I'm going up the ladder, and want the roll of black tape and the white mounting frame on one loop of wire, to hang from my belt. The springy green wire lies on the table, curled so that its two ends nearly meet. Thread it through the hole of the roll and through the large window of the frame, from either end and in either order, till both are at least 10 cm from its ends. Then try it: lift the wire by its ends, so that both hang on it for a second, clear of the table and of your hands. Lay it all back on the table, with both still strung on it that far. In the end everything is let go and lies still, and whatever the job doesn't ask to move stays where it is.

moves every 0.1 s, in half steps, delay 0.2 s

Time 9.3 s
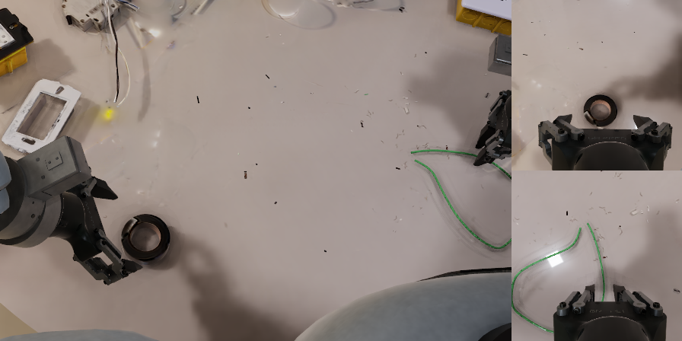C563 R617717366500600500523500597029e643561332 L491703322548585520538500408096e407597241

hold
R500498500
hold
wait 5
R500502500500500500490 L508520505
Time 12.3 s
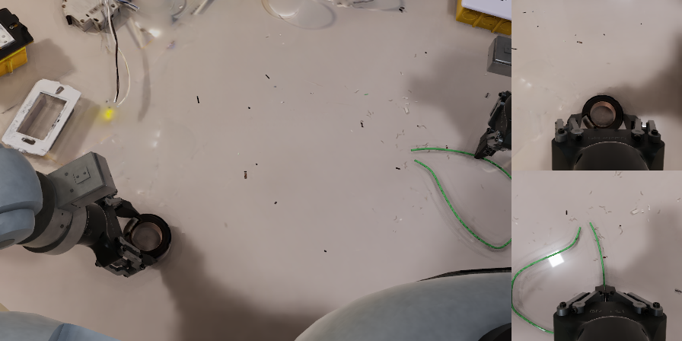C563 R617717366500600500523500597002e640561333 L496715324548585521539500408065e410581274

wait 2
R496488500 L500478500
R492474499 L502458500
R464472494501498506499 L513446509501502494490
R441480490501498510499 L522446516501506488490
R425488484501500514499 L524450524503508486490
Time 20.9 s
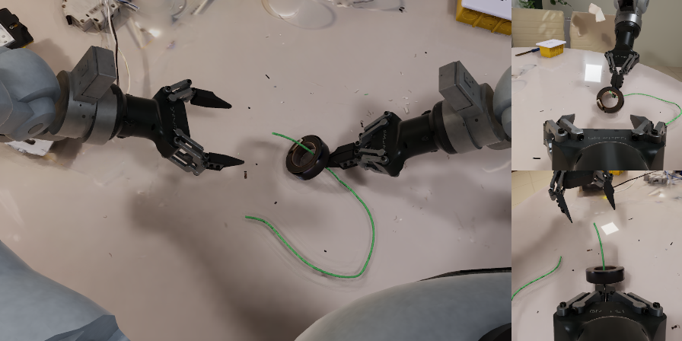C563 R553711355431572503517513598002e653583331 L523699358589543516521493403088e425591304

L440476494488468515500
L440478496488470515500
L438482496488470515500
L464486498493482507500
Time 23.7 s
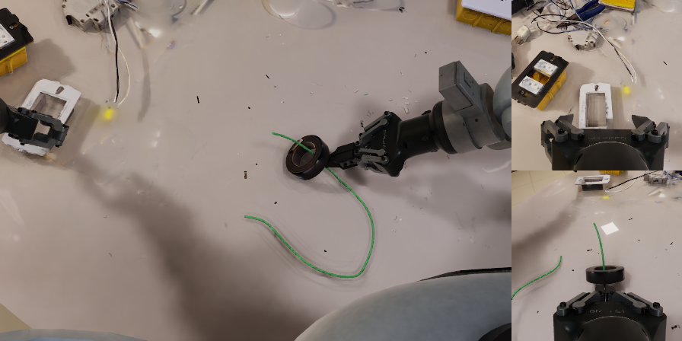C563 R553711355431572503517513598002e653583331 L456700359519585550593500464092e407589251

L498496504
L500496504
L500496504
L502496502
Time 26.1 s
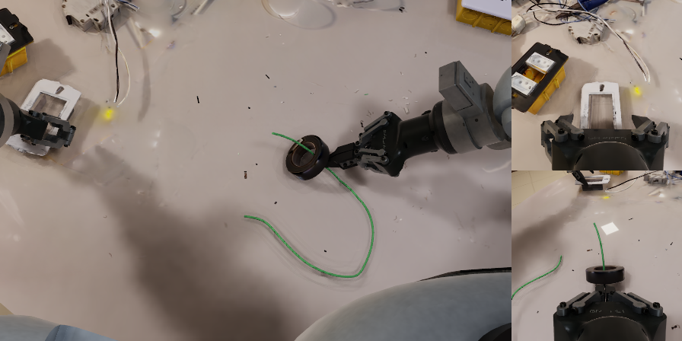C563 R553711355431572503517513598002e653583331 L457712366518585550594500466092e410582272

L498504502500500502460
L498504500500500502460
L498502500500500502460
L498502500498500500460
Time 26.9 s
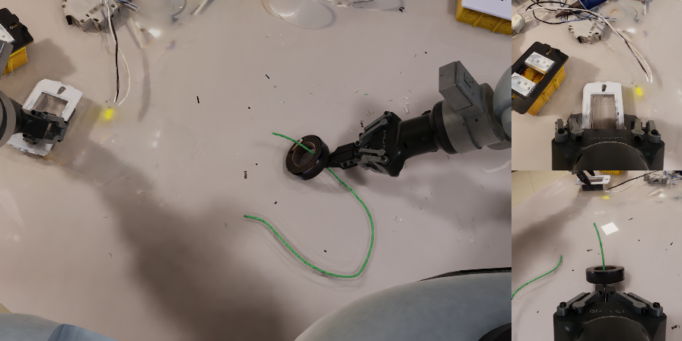C563 R553711355431572503517513598002e653583331 L457713366518585550594500466065e410582274

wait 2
L506476499500502500490
L510448497500506498490
L538438502507516491490
L556446500509524487490
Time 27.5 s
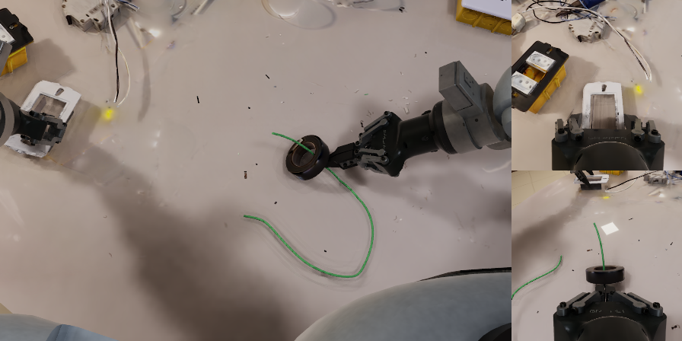C563 R553711355431572503517513598002e653583331 L457710365518585549594500465065e410582272

L563458492509528487490
L565458496511530487490
L540474498507518491490
L540476498507520491490
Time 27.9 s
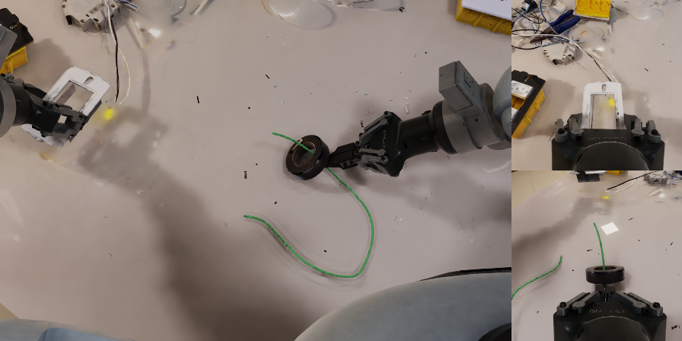C563 R553711355431572503517513598002e653583331 L469700364536579549584495446065e408583264

L557470496509528487490
L536478500507518491490
L538480498507518491490
L557476494509528487490
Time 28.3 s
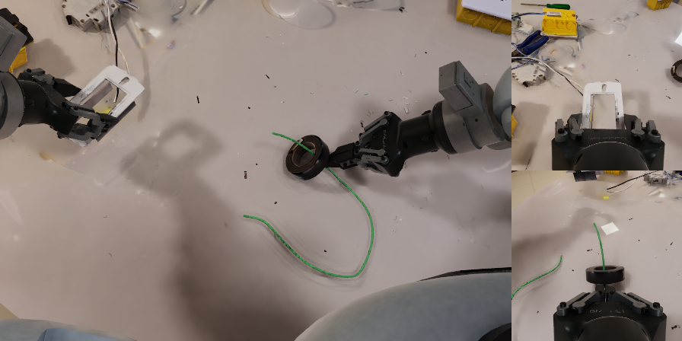C563 R553711355431572503517513598002e653583331 L478696363548574546576492435065e408582265

L567476495511534487490
L565482496511532487490
L565484494510532485490
L565486494510534485490
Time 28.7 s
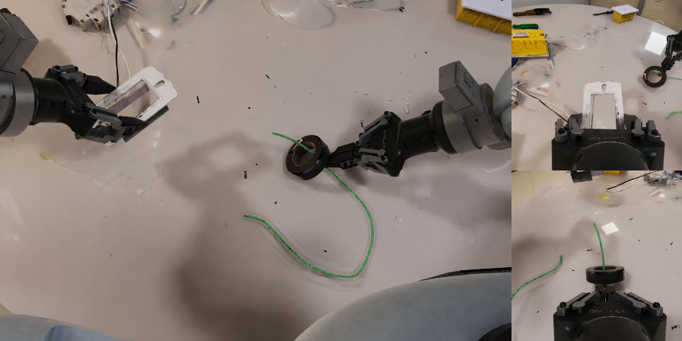C563 R553711355431572503517513598002e653583331 L490691361563566540560490421065e410581270

L563488496511532487490
L565488496511532487490e520514556
L565488492512534485490e522518557
L565486496512532485490
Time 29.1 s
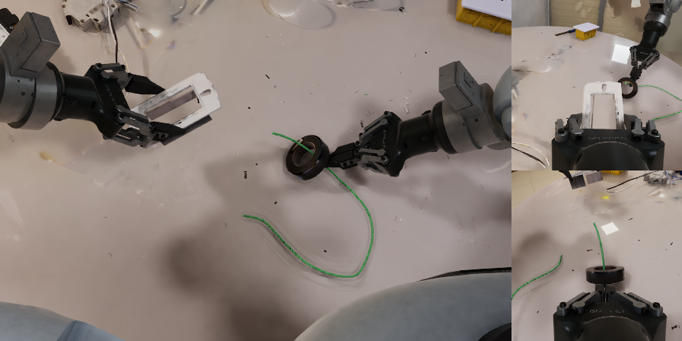C563 R553711355431572503517513598002e653583331 L504689359578556527538491408065e414581283

L559488498509528487490
L550488499509524489490
L538492500509520491490
L522494502505512494490
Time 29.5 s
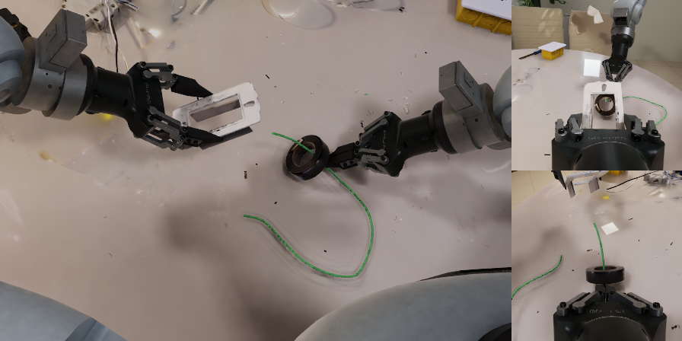C563 R553711355431572503517513598002e653583331 L518686356589545511514495401065e419584295

L518494502502510496490
L522492502504510496490
L524492500505510494490
L518494500504508496490
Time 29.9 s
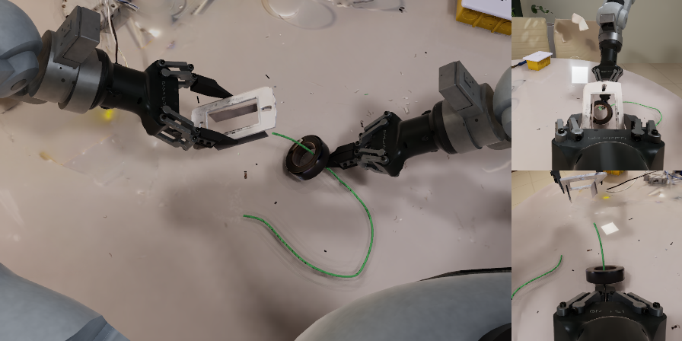C563 R553711355431572503517513598002e653583331 L522686356591542505507497400065e422586300

L514496501502506496490
L514494503502506496490
L512496501502506498490
L512494501504506498490
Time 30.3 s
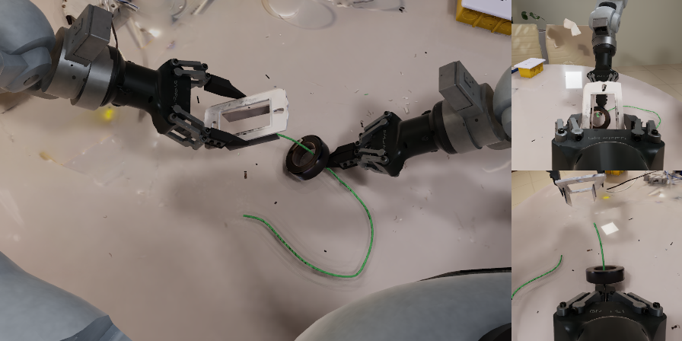C563 R553711355431572503517513598002e653583331 L525685355592539501501499400065e424587303

L514494501504506496490e502512504
L510494501e500512500
L504496502
L500496504
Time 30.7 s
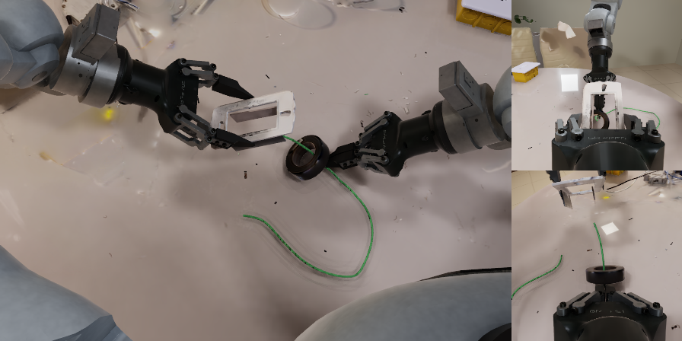C563 R553711355431572503517513598002e653583331 L528685355593538498497500400065e425589304

L500496502
L502496502
L502496502
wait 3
L514522503
L529546507
L538552506
L535542508
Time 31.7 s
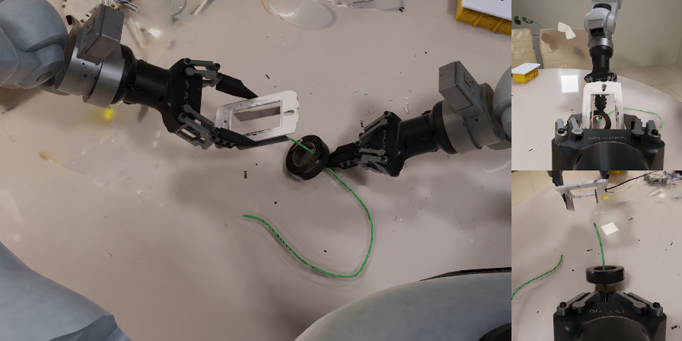C563 R553711355431572503517513598002e653583331 L529687356593538498497501400065e427591306

L531538507500500498490
L528536505
L514524505
L511520507500500498490
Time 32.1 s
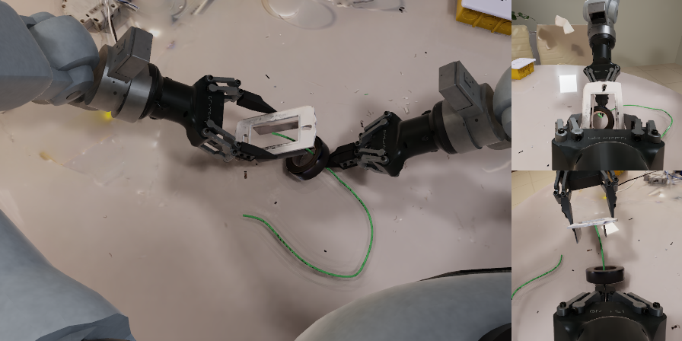C563 R553711355431572503517513598002e653583331 L537697356593537497497500400065e433597312

L513522507
L512524501
L504518504500498498490
L500518504
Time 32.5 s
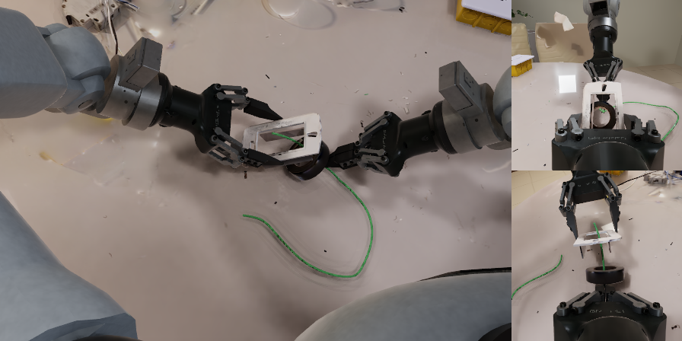C563 R553711355431572503517513598002e653583331 L539700357593536497496500400065e435601314

L498518502
L500512502
L500510504
L500512504500500498490e513506509
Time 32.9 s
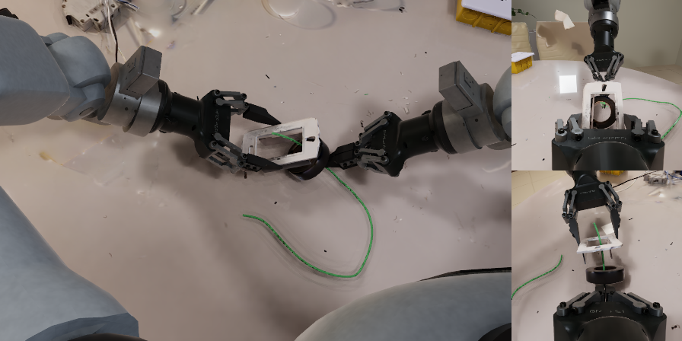C563 R553711355431572503517513598002e653583331 L539704357593536497497500400065e437604315

L498512502e513506509
L496514498
L496508498500500500524
L500504498500500500524
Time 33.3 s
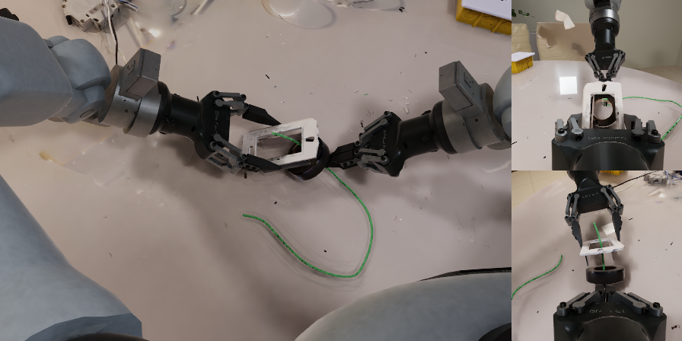C563 R553711355431572503517513598002e653583331 L539705357594535497497501400065e438604316

L500504498500500500521
L500504498500500500507
hold
hold
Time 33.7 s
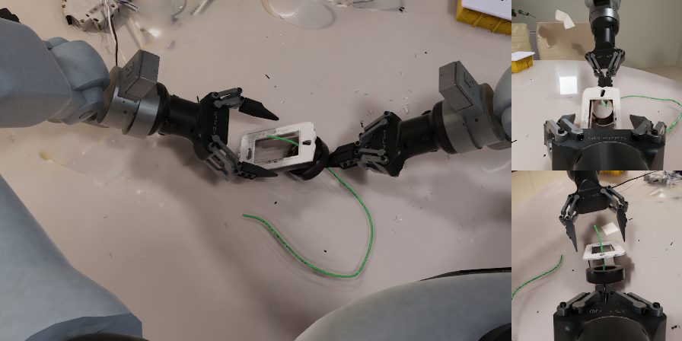C563 R553711355431572503517513598002e653583331 L539705357594535497497501400088e438604316

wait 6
L494484499498498516495
L488470499499494532495
L494454499503494534484
L499466486499498532487
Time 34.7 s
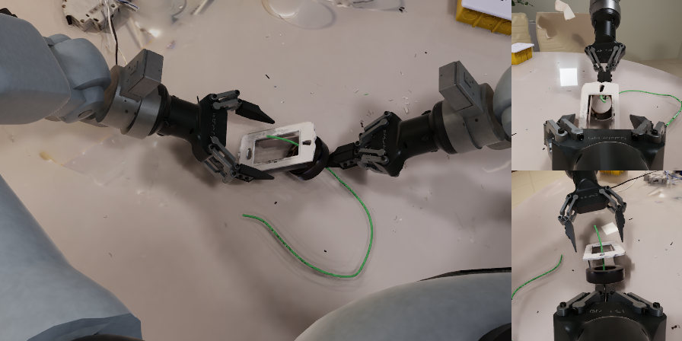C563 R553711355431572503517513598002e653583331 L537705358590543499499500400086e438600316

L501476486497498530470
L501480494499496530476
L505486492499498526463
L507492493500498524474
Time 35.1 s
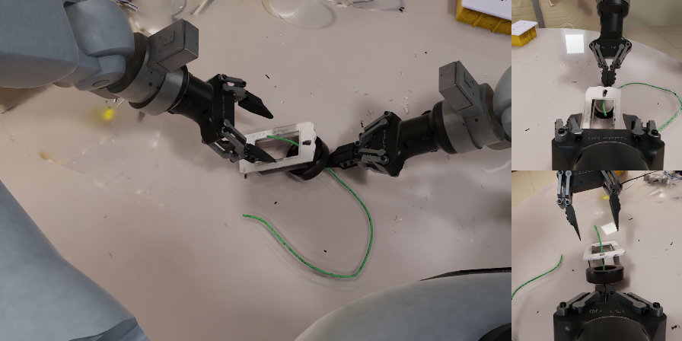C563 R553711355431572503517513598002e653583331 L536700358577564502503500400060e436583315

L509502493500500516484
L513502495
L508506499
L506508501500498502500
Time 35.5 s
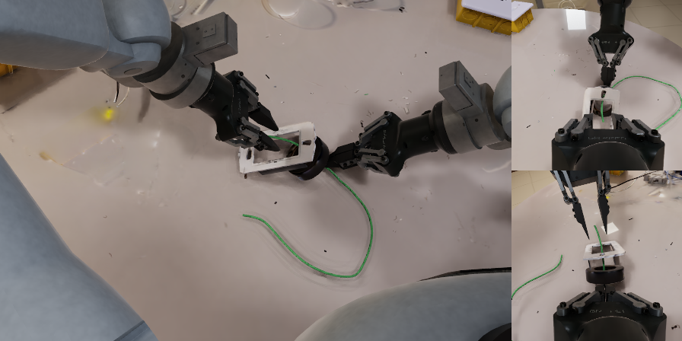C563 R553711355431572503517513598002e653583331 L537700357567574503504501400029e439576317

L508506501
L510504499
L508502499500500502471
L504500500500500502471
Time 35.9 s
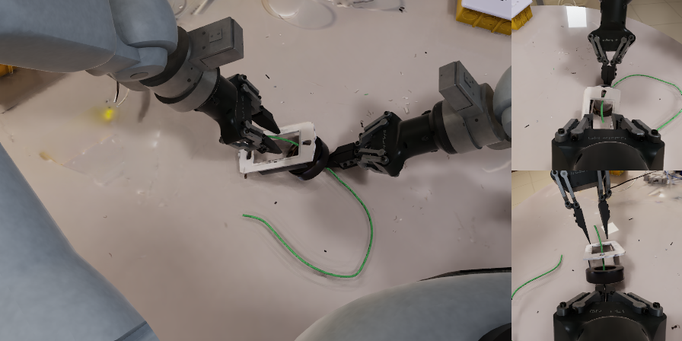C563 R553711355431572503517513598002e653583331 L538702357566575503504501400029e440576318

L504496500500500500482
L502496502
L502496502
L502496502
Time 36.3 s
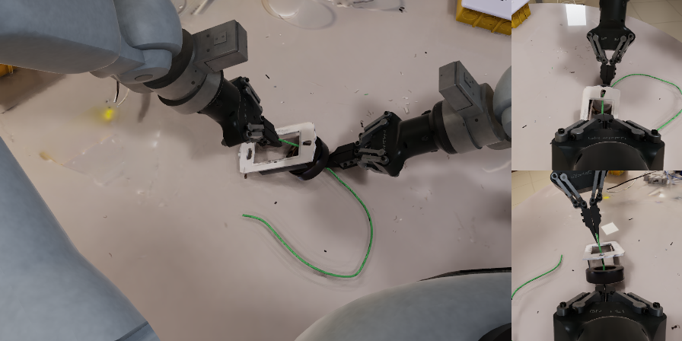C563 R553711355431572503517513598002e653583331 L539702357565576503504500400002e441576318

L502496502
hold
hold
hold
hold
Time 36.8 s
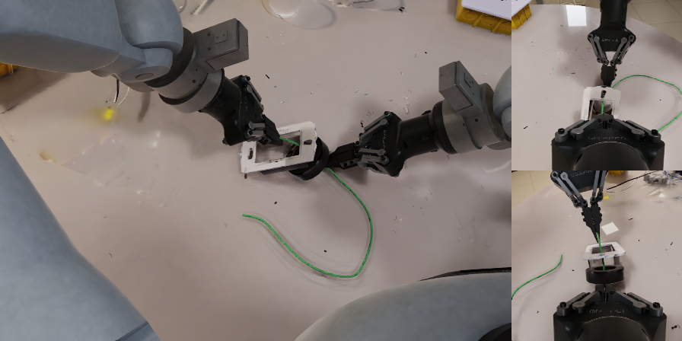C563 R553711355431572503517513598002e653583331 L539702357566575503504501400002e441576318

R500500500500500500534
R500502500500500500534
R500502500500500500527
R500500500500500500509
hold
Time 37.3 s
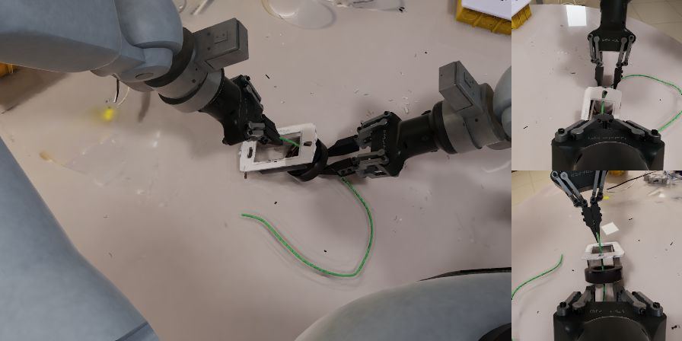C563 R553711355431572503517513598031e653583331 L539702357566575503504501400002e441576318

hold
hold
hold
R518472500 L494472499500500496499
R536444500 L488446499501498494499
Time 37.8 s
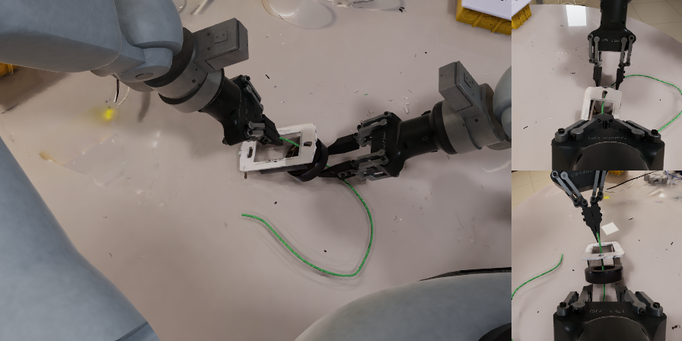C563 R553711355431572503517513598035e654582331 L539702357566575503504501400002e440576318

R556448502504496500500 L486438503501498494499
R564466500506490503500 L486444495499500494499
R552484501502494502500 L488462497
R555490510504494500500 L488464499500498496499
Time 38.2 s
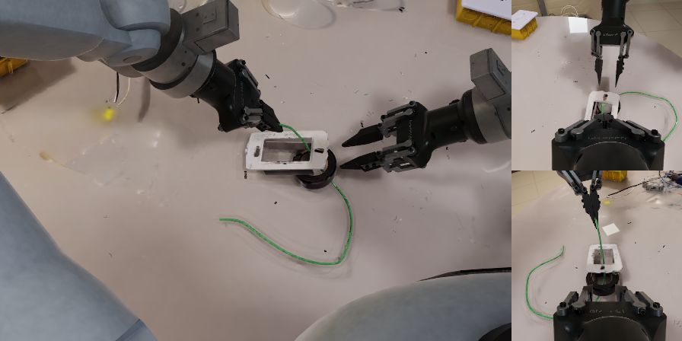C563 R561702355430571502514512598035e660577325 L537691357569573504505500400002e436572313

R564488506506488503500 L488456497501498494499e471490467
R561492510504492500500e533504467 L488462499
R563496512506492501500e531508469 L492462499500500496499
R567496511506488505500 L492456499500500496499
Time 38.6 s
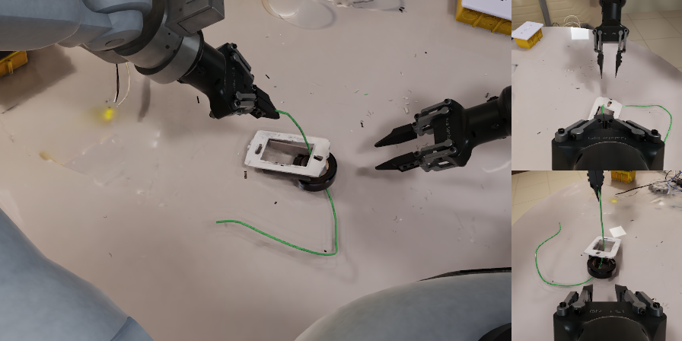C563 R572700354429570498507510599035e665575320 L534683357571570505506500400002e431569307

R571500511506488503500 L490456501500498496499
R573502513506488501500 L490456499500498496499
R571500509506488503500 L490458499500498496499
R567502511506490503500 L490462499500498496499
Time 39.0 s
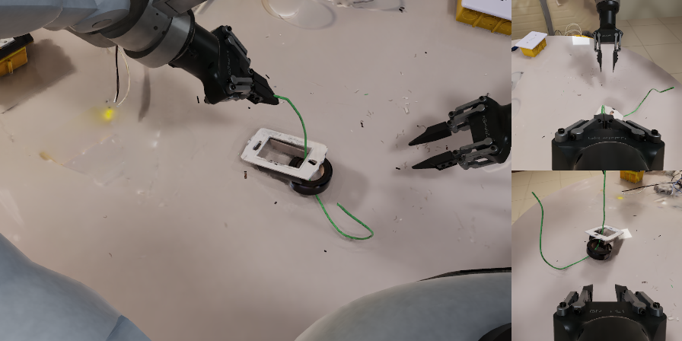C563 R586699355427568492495506600035e670576315 L532673357573568505507500400002e427566301

R544504506 L492480497e486504480
R536504504502496500505e514514485 L494484497e488506483
R534502501502494500505e516516483 L496482498500500498499
R534502505504496500500 L496480500
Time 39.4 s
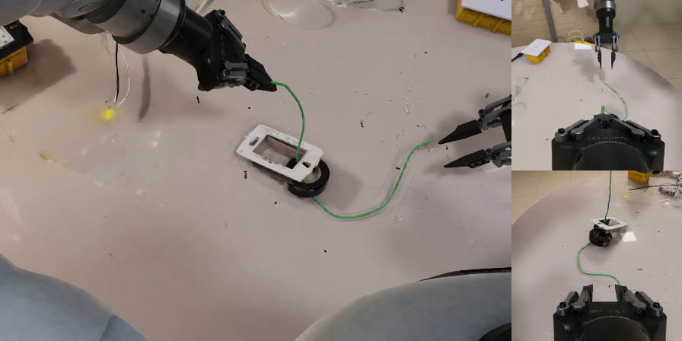C563 R595699356427568490490503599036e672577312 L531668357574567506508500400002e425565297

R525500507504496500500 L496484502500500498499
R522500502502496500500 L498486500
R520502502 L496490502
R516502502500498500500e509516489 L498492502502500498499
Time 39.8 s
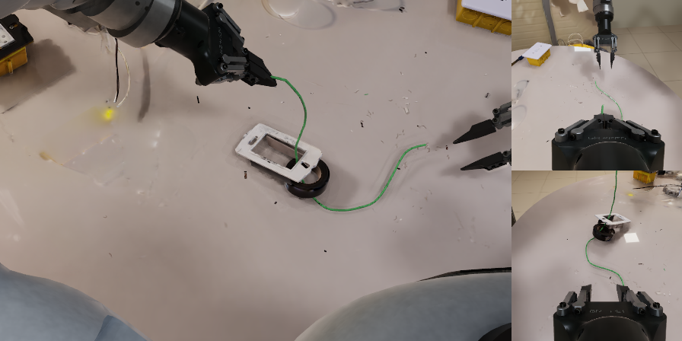C563 R601699356427568489486501599040e674579310 L530664356575566506508500400002e423565294

R514502501e511518487 L498492500
R512500503502498502500 L498492500
R514500503 L498492500
R514502501 L498494500
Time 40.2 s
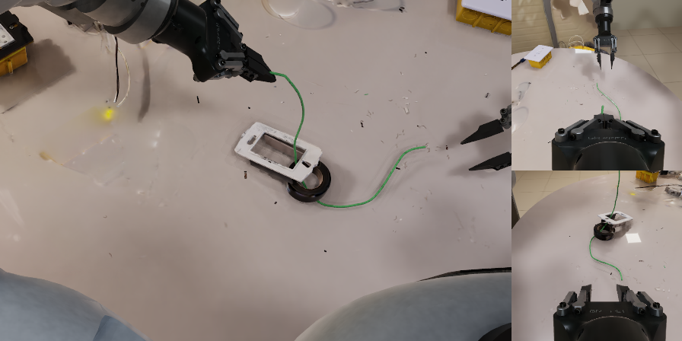C563 R604699357427567488484500599040e676581309 L529662357576565507508501400002e422565293

R508502501
Re505508494
Re505508494
hold
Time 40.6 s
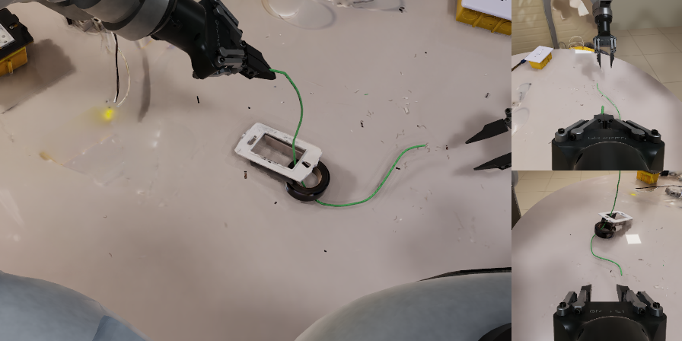C563 R605699357427567487483500599040e676582308 L529661357576565507508501400002e422565292

hold
hold
R477514510500498496500
R452528521501498490500
R435530526501496490500
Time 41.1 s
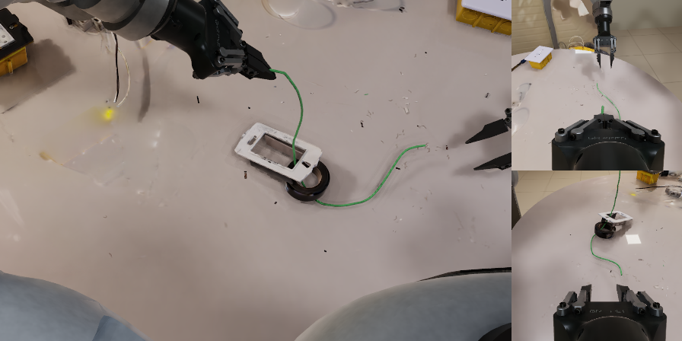C563 R605700358428568488483500599040e675583310 L529661357576565507508501400002e422565292

R455518512501496494500
R461518506500498496494
R461522508500498496494e484512522
R457520506500496496500
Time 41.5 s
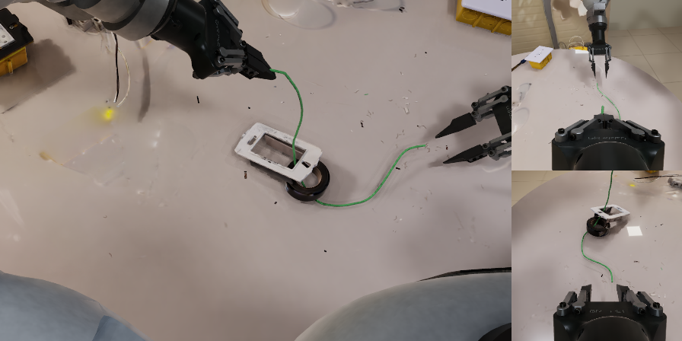C563 R596705362432572488482500598039e670583316 L529661357576565507508501400002e422565292

R467516507
R479510506502498498500
R484512502500500498494
R484512500500500498494
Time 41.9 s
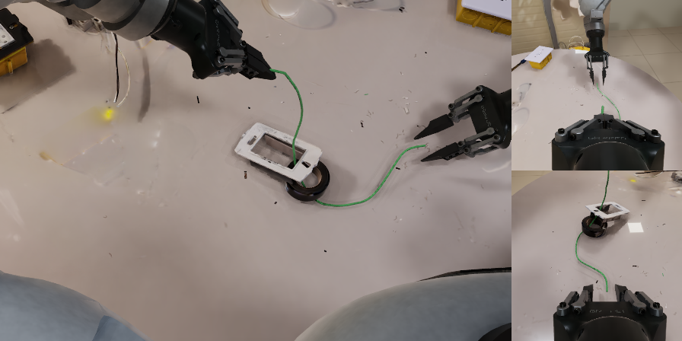C563 R590709363434574487481500598034e667585320 L529661357576565507508501400002e422565292

R484510498
R486508499
R486508497
R488508499
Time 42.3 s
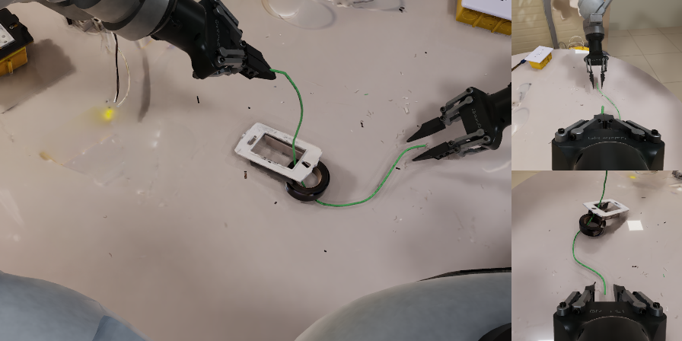C563 R587711363434574488481500598029e665586322 L529661357576565507508501400002e422565292

R488510499
R490506501
R494502499500500500472
R496498502500500500472
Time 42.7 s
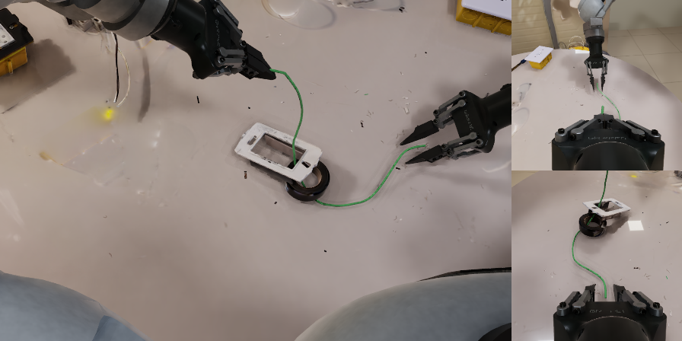C563 R586713363434574487481500598029e664587323 L529661357576565507508501400002e422565292

R496498502500500500482e493494507
R496498502
hold
hold
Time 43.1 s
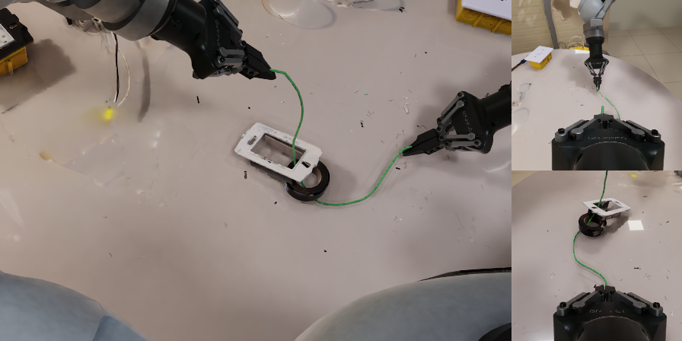C563 R586713363435575487481500598002e664587323 L529661357576565507508501400002e422565292

hold
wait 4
R492472497500502504499 L494498499
R484442496499504506499 L486496497
R484434496499504508499 L484496498
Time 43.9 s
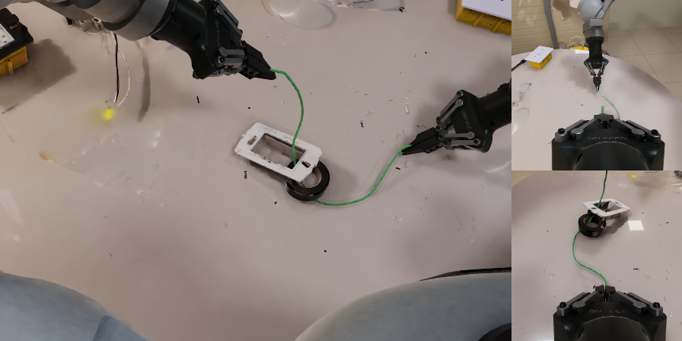C563 R585711363434574488482500598002e664585323 L529661356576565507508501400002e422565292

R484432494499504508499 L486496499
R484430494499506508499 L484496498
R482432496499506508499 L484496498
R482434494499506506499 L484494498
